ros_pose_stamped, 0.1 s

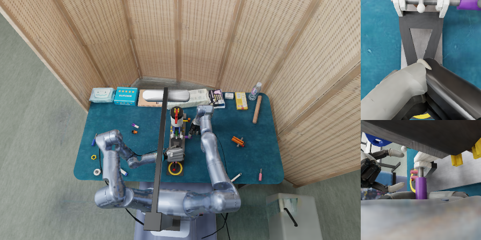R 415 -80 114, -68 54 -50, 58 -4 -82, 16, tips -8 105 112, -23 116 143, -29 85 92, -45 83 82, -60 78 70. L 310 0 103, 41 2 -91, 0 -100 -2, 69, tips 0 82 130, 14 139 146, 19 65 66, 34 65 59, 50 71 53. Camera -83 -48 1322, 46 2 -89, 5 -100 0
right_pose: {position: {x: 0.4149, y: -0.0802, z: 0.1144}, orientation: {x: -0.706, y: -0.500, z: 0.137, w: 0.481}}
right_gripper: {position: 0.0160}
right_thumb: {thumb_x: -0.0084, thumb_y: 0.1046, thumb_z: 0.1122}
right_index: {index_x: -0.0227, index_y: 0.1164, index_z: 0.1434}
right_middle: {middle_x: -0.0295, middle_y: 0.0848, middle_z: 0.0920}
right_ring: {ring_x: -0.0450, ring_y: 0.0828, ring_z: 0.0821}
right_little: {little_x: -0.0600, little_y: 0.0781, little_z: 0.0703}
left_pose: {position: {x: 0.3105, y: 0.0004, z: 0.1028}, orientation: {x: -0.978, y: 0.000, z: -0.208, w: 0.009}}
left_gripper: {position: 0.0689}
left_thumb: {thumb_x: -0.0002, thumb_y: 0.0816, thumb_z: 0.1295}
left_index: {index_x: 0.0138, index_y: 0.1388, index_z: 0.1464}
left_middle: {middle_x: 0.0187, middle_y: 0.0651, middle_z: 0.0662}
left_ring: {ring_x: 0.0338, ring_y: 0.0654, ring_z: 0.0591}
left_little: {little_x: 0.0500, little_y: 0.0712, little_z: 0.0533}

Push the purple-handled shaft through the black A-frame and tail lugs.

right_pose: {position: {x: 0.4077, y: -0.0792, z: 0.1163}, orientation: {x: -0.703, y: -0.492, z: 0.148, w: 0.492}}
right_gripper: {position: 0.0000}
right_thumb: {thumb_x: -0.0084, thumb_y: 0.1043, thumb_z: 0.1131}
right_index: {index_x: -0.0227, index_y: 0.1163, index_z: 0.1433}
left_pose: {position: {x: 0.3104, y: 0.0004, z: 0.1028}, orientation: {x: -0.978, y: -0.001, z: -0.208, w: 0.009}}
left_gripper: {position: 0.0746}
left_thumb: {thumb_x: -0.0002, thumb_y: 0.0818, thumb_z: 0.1293}
left_index: {index_x: 0.0139, index_y: 0.1381, index_z: 0.1464}
left_middle: {middle_x: 0.0186, middle_y: 0.0651, middle_z: 0.0661}
left_little: {little_x: 0.0499, little_y: 0.0713, little_z: 0.0532}
